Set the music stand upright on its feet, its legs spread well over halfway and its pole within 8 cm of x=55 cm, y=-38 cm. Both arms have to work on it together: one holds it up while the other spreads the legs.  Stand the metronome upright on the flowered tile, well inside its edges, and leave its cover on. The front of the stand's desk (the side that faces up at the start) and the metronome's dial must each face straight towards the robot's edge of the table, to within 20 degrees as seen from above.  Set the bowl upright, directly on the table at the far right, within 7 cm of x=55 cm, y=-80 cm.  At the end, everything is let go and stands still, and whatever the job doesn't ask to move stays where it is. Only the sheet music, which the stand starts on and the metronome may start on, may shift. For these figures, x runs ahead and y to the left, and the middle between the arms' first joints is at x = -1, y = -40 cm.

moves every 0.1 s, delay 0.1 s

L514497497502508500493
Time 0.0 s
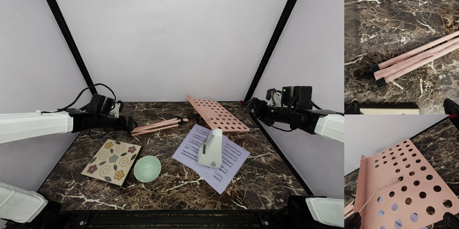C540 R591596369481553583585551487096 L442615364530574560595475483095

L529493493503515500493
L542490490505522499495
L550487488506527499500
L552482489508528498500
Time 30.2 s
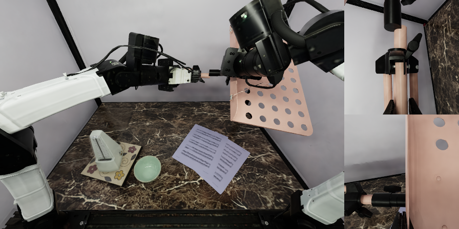C540 R546535352507537593598513487003 L510548366570528566497593464014

R541462474512514487498 L468464512511487505490
R547471482510515485498 L454478520508479507490
R555473485509517483498 L439483527507470508490
R556474486509517482498 L429485527507464510490
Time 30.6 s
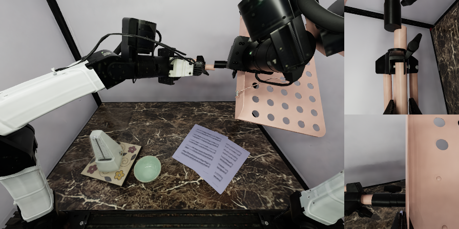C540 R547528347510531594598514485003 L511541362572524565496595470014

R557473486509518482498 L418485527507458511490
R556473486509517482498 L409485526507454513490
R557473487509517482498 L404486526507452513490
R558474488509517482498 L401487525507450514490
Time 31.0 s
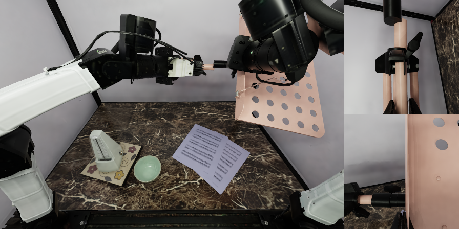C540 R546528346509531595598515486003 L508540361564525572495595471014

R558474488509517482498 L399487524507450515490
R557474488509517482498 L397486522508449515490
R557474487509517482498 L396486520508449516490
R557474487509516482498 L394485517508448517490
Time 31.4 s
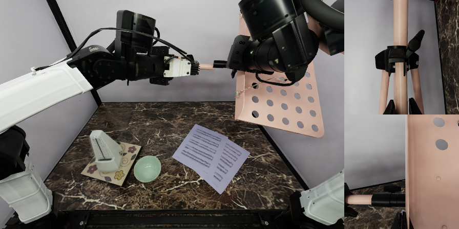C540 R546528346509531595598515486003 L501539361550527582496596471014

R557474487509516483498 L393483515508448517490
R556474487508516483498 L392482513509448518490
R556474486508515483498 L391480511509448519490
R556473486508515484498 L391478509509448519490
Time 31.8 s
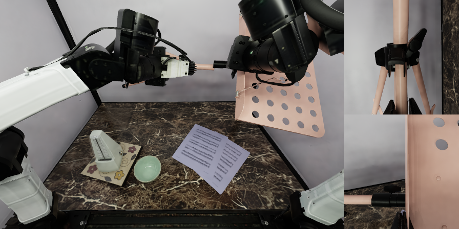C540 R546528346509531595598514486003 L494539360534528590496596472014

R556472486508514485498 L392475506510448520490
R556472486508514485498 L394474505510449520490
R558473487508514484498 L396475505511449520490
R559474487508514484498 L399475505511449520490
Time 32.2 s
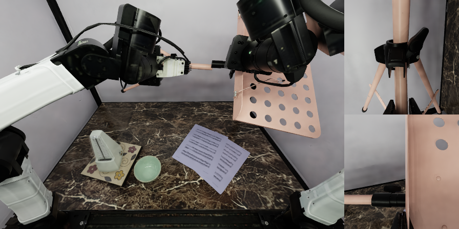C540 R545528346507531595598516487003 L487537359518528594495596473014

R559474487507514484498 L400474503511450520490
R559474487507514484498 L404473502512453520490
R560474486507514484498 L409475501511456519490
R555476487506513484498 L422478502510464516490
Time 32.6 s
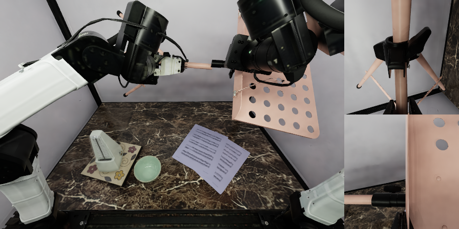C540 R545528346507531595598517487003 L481536359502527596495596473014

R551477488506511486498 L432479503509470514490
R542481490505509487498 L450485503507481510490
R532485492504506489498 L465488503506488507490
R524488493503504491498 L479492501504496505490
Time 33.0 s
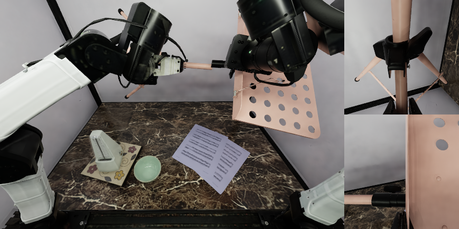C540 R545528346507531595598517487003 L480537359498527596495596473014

R515490494502501493498 L491491499502503502490
R515490494503501494498 L489489499502502503490
R516489495503502494498 L487488499502502503490
R515489495503502494498 L487488499501501503490
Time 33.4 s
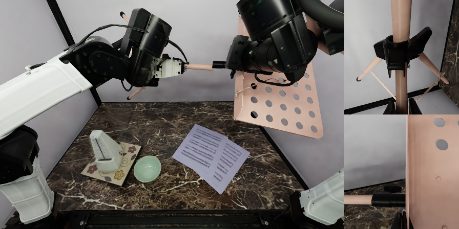C540 R545528346508532595598516486003 L481538360499526597495596474014

R515489494503501494498 L486489498501501503490
R515489494503501494498 L486489498501500503490
R515489494503501494498 L486489498501500503490
R515490494502501494498 L487490497
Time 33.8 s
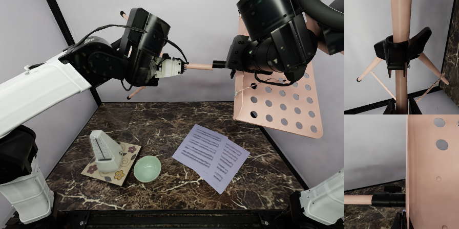C540 R545528346508531595598516486003 L481537360500526597495597474014

R515491494502501494498 L488492497
R516492494502502493498 L489494498
R516494495501502493498 L490497499500498502490
R517495495501502493498 L490498500500497502490
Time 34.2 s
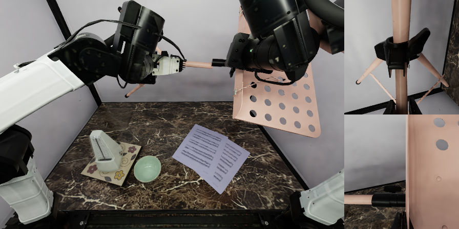C540 R545527346507530595598517487003 L480535359502525597494597475014

R517495495501502493498 L490499501501497503490
R516495495501502493498 L490499501501496503490
R516496496501503493498 L490499501501496503490
R516496496501503493498 L489499501501495503490
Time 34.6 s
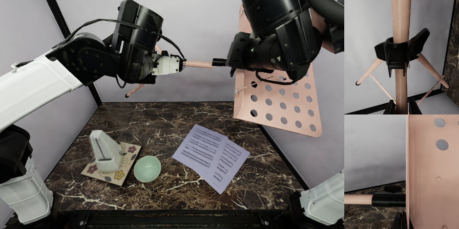C540 R545526346507530595598517488003 L480535359504525597494597475014

R516497496501503493498 L489499501501495503490
R516496496501503493498 L489499501500495503490
R515497496501503493498 L490500501500495503490
R515497496500503493498 L489499501501495503490
R515497496500503493498 L489499501501495503490
R515497496500503493498 L489499501500495503490
R511491498503504502498 L493500501500496502532
R508485499505505510498 L496501500500497500532
R506480500507506518498 L500501500500498498528
R500472504510507530498 L506497499501499491500
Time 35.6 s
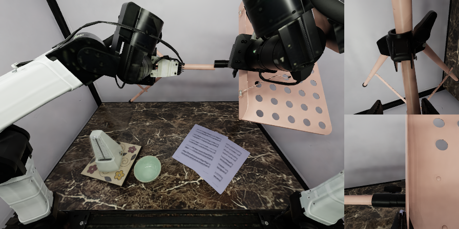C540 R546527345508531595599512488003 L479537359503527596488596473043

R495467506512506533498 L510496499502499489500
R491462508514506536498 L513497498501500487500
R485456511515502529498 L513494484501501487500
R480451515516498523498 L513491469501501487500
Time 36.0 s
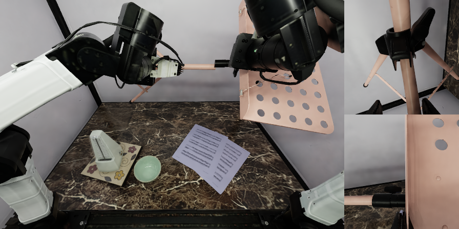C540 R546526345507530595599512489003 L479537359503527596488595473044

R481453514515499524498 L512492470501501488500
R478450517515497521498 L515500462500505489500
R474448519515494519498 L515509461499508491500
R472450520515493519498 L516516464498509492500
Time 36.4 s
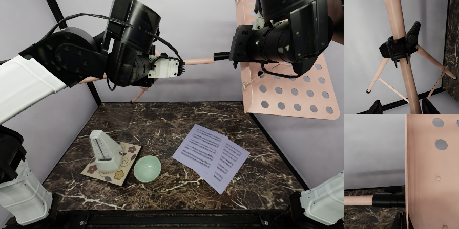C540 R545520346504525597600504495003 L480535351507527596488596474044

R469448523516491518498 L523518461498512491500
R469444523517490518498 L528520461498514490500
R471442522517490520498 L530523465497515490500
R471437520519489522498 L532524462496517491500
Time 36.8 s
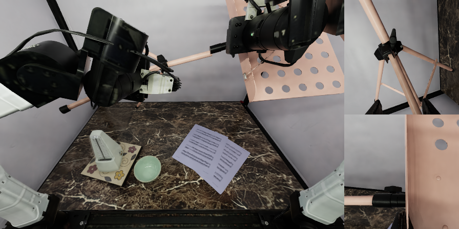C540 R540514350499520598599488503003 L479539340517529594483595474044

R473434518520487522498 L533522461496518490500
R475435516520488524498 L532521462496517491500
R474431514523486522498 L529515472496513491500
R472428513525485520498 L526508484496508490500
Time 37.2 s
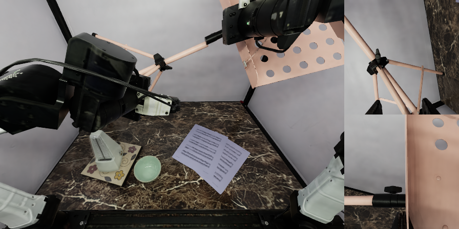C540 R536508354492514599596476511003 L482545330530530590479595475044

R471426510527484518498 L523505491496504490500
R470425507529483517498 L522507492496503491500
R472425503530482516498 L521507492496503492500
R475424499530481516498 L520507492497503492500
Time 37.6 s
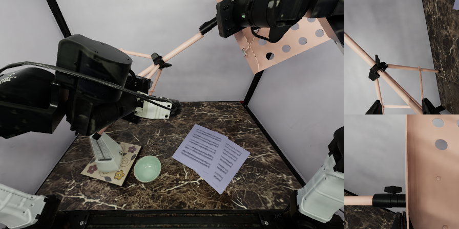C540 R531501356483505598590459517003 L483545329534530589480595476044

R478425496530481515498 L519507493497502493500
R480428494529480513498 L515508496497501495500
R483429492529479511498 L511507499497500497500
R486428491529479510498 L506506500
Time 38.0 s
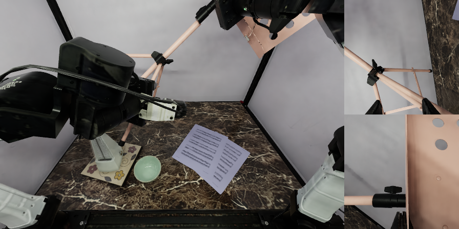C540 R527495357473496596579442520003 L487546327538530588484595474044

R489429489528479512498 L487501506498496496500
R492428487526480515498 L470497512497492493500
R494429485525480516498 L456496517497489491500
R496431484522482520498 L459492515498490492500
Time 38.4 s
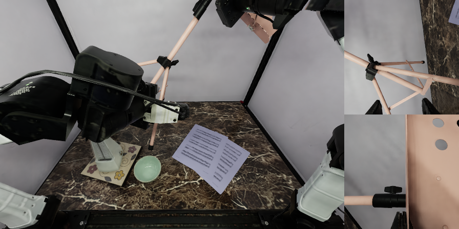C540 R525492358462492592564426520003 L487549328536532588488595471044

R496435485521482519498 L454490516498490491500
R495440487520483517498 L454493515497490491500
R494443489520482514498 L449498518496488492500
R494446489518484516498 L458498514497490494500
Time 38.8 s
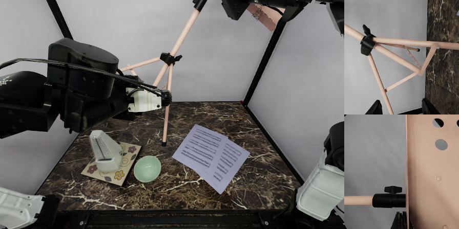C540 R525488358455489589557420518003 L475547333531530590502595468044

R492450491518484515498 L458498513496490494500
R490453492518484513498 L457501513495490494500
R489453494519484512498 L450503517495489494500
R490452493518485515498 L458502512496491496500
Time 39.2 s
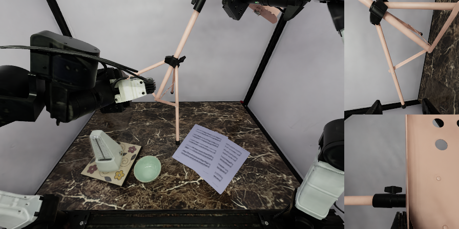C540 R524489360450490586546413517003 L465545338524531592514593465044

R488456497517486514498 L458501510496492495500
R485459500518486512498 L458501510495491494500
R482463505518487510498 L451503514494489493500
R484461503517488513498 L459503510495491495500
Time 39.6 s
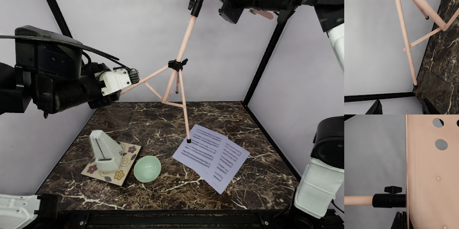C540 R521492363446494584535408516003 L453545343517532593526590464044

R482465506516489513498 L461503508495492495500
R481466507517489513498 L460504509495493495500
R478469511517489512498 L453504513494490494500
R481465510517490515498 L461503509495492495500
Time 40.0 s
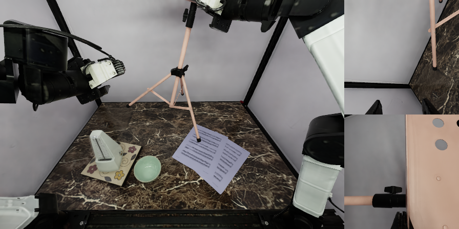C540 R517500368443501582522404516003 L442545348510535593537586464044

R480464512517491517498 L464502506495493494500
R479464513517491518498 L464501506495494493500
R477463515517492519498 L455499510495491491500
R481455511518492521498 L462496506497493493500
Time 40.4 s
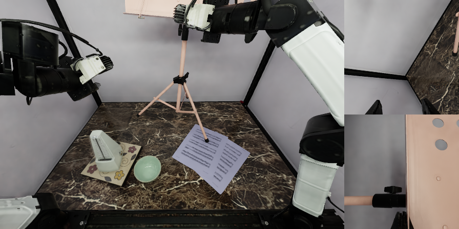C540 R512509373443508582510402516003 L430547353503539592546581464044

R480455513517492524498 L480493498499497495500
R479456515517492526498 L494490493
R482457513517491528498 L497489492
R485460510517491529498 L495489492
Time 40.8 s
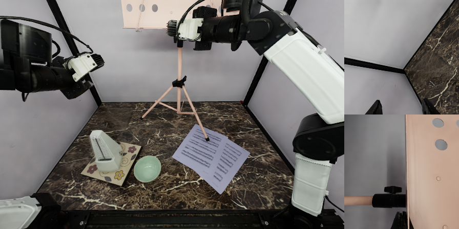C540 R508516378443510581504401515003 L424548356499542591552578465044

R489464506516492527498 L495488492
R496458497515492526498 L494488492
R501450489514492522498 L495489493
R497461491510493517498 L496493495
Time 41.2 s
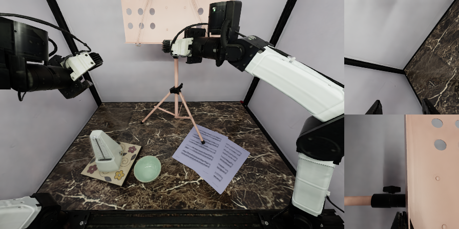C540 R504528385444511582504401516003 L423546355500541591553577465044

R493469495507493514498 L498499498
R493470496507493513498 L499503501
R493477498505493511498 L500503502
R492483499504494509498 L501503502
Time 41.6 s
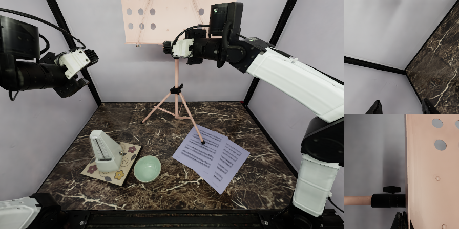C540 R505528384444510582504401515003 L422545353500540592553577466044

R491488499503494507498 L501502502
R491492499503494506498 L501502502
R491495501502494505498 L501502502
R491498501501494504498 L501502502
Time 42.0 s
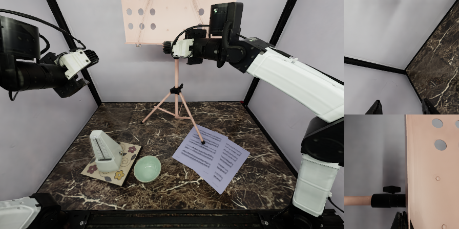C540 R505528384444510582504401515003 L422545353500540592553578466044

R491501502501494503498 L501502502
R491504502500494502498 L501501502
R490507502500495501498
R490507502500494501498
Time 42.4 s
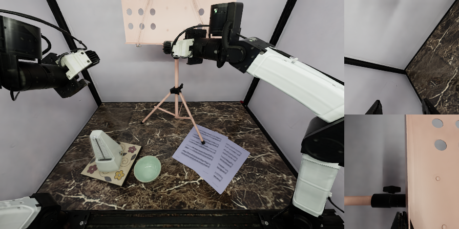C540 R505528384444510582504401515003 L423545354500541591552578465044

R490507502500494501498
R490507503500495501498
R490507502500495501498
R490507503500495501498
R490507502499495501498
R491507502499495501498
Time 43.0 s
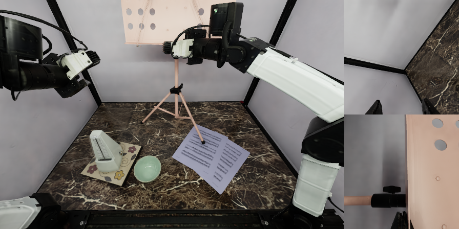C540 R504528384443510582503401514003 L423545354500541591552578465044

R491507502499496502498
R492507503498497502498
R493508503498498502498
R494508503497499502498
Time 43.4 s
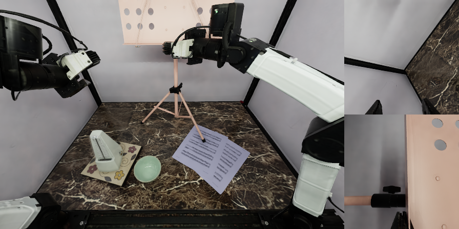C540 R504527384441509580502401513003 L423545354500541591552578465044

R494507503497499502498
R495507503497499502498
R495507503497500502498
R497498502496500507540
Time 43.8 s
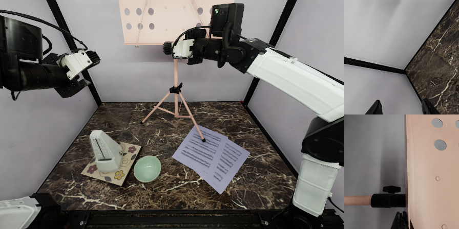C540 R504528384441509580502401513003 L423545354500541591552578465044

R500489501496500512540
R509488488496500511536
R523482473497501510507
R531478465498501509500
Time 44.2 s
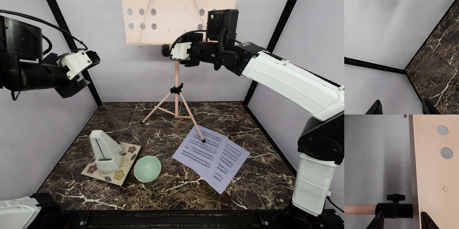C540 R502531385439510579504401516045 L423545354500541591552578465044

R537468455498501508500
R537465449497501506500
R533469449496500505500
R526485447492499501500
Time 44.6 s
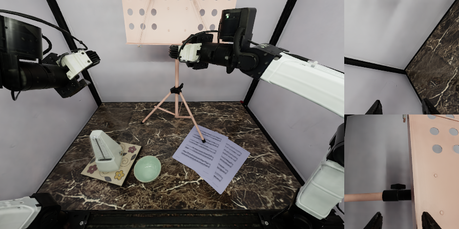C540 R509529376438509578506402516047 L423545354500541591552578465044

R520500448487499497500
R516513449484499494500
R510526455482499493500
R508534461482501492500
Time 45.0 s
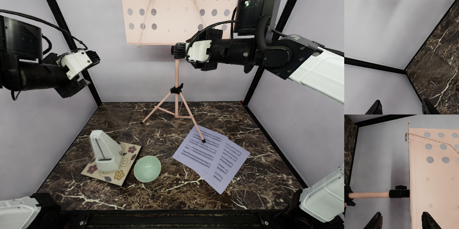C540 R510528361434516573501403523047 L423545354500541591552578465044

R507538466483502492500
R510527475486504495500
R510525477488504496500
R510523478489504496500
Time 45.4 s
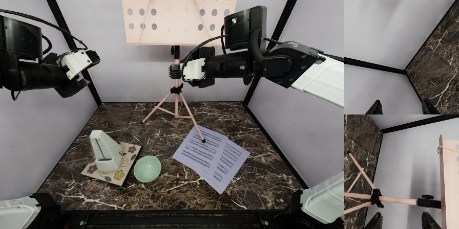C540 R506541353433532567490407535047 L423545354500541591552578465044

R506526475488504496500
R507518478490504497500
R507519479490504497500
R507523480490504496500
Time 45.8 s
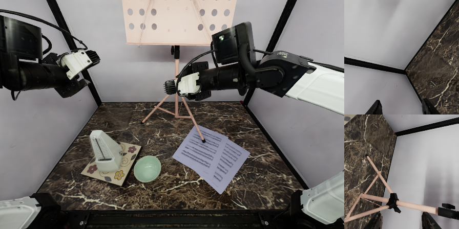C540 R503550347434542562484411543047 L423545354500541591552578465044

R504531478488503494500
R506525480490504495500
R505525480489503494500
R504530480489503493500
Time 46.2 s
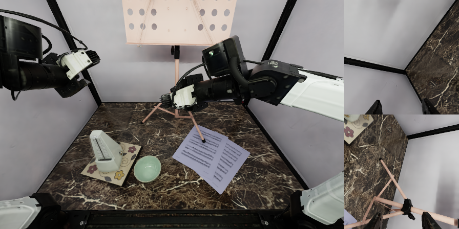C540 R500559342434550557478415548047 L423545354500541591552578465044

R502537477487503491500
R502535481488503491500
R502538481487503490500
R502538481487503490500
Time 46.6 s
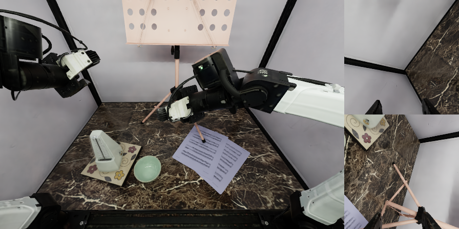C540 R497568336436558550471421554047 L423545354500541591552578465044

R501541477486502490500
R503534479488502491500
R503536478487502490500
R502536478487501490500
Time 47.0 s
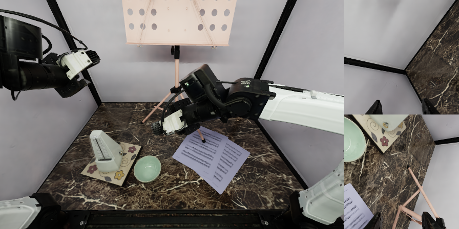C540 R494579331440567544464428560047 L423545354500541591552578465044

R500540474486501490500
R502535477488501491500
R502536477488501490500
R502535477488501490500
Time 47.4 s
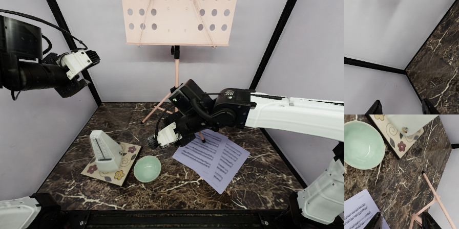C540 R491590325444575536456437564047 L423545354500541591552578465044

R499538475487501490500
R502532478488501491500
R502533476488501490500
R503533476488501489500
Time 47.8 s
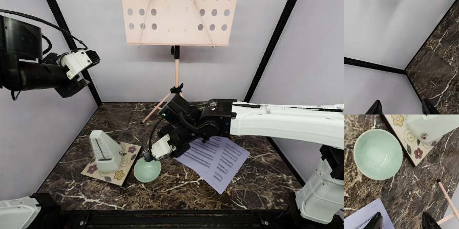C540 R487601320448581527450445567047 L423545354500541591552578465044

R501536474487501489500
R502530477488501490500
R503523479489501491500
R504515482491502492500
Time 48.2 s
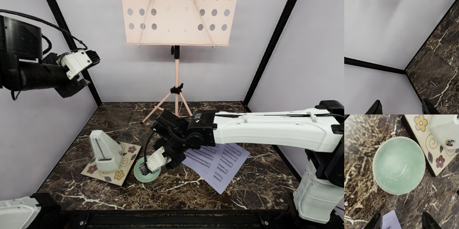C540 R485613314455587518443456570047 L423545354500541591552578465044

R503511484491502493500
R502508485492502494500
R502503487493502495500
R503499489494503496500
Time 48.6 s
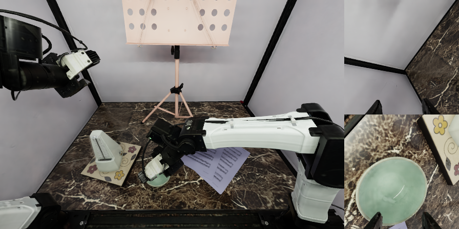C540 R484620311459591511439464571047 L423545354500541591552578465044

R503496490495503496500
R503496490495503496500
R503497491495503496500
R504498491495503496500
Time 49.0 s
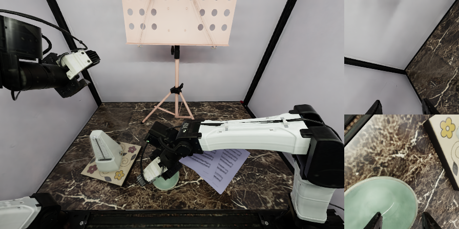C540 R483623309460591508438467571047 L423545354500541591552578465044

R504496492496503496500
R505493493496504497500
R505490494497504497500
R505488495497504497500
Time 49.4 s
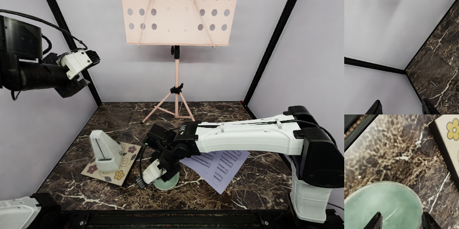C540 R483625308462592506437469571047 L423545354500541591552578465044

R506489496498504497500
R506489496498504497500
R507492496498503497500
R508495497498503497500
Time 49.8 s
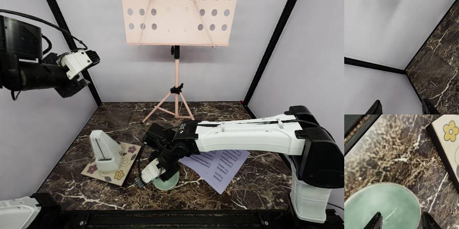C540 R482623307462592506438470573047 L423545354500541591552578465044

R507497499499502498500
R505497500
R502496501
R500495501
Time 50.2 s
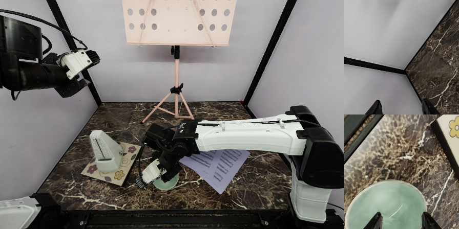C540 R484623306465593505439473574047 L423545354500541591552578465044

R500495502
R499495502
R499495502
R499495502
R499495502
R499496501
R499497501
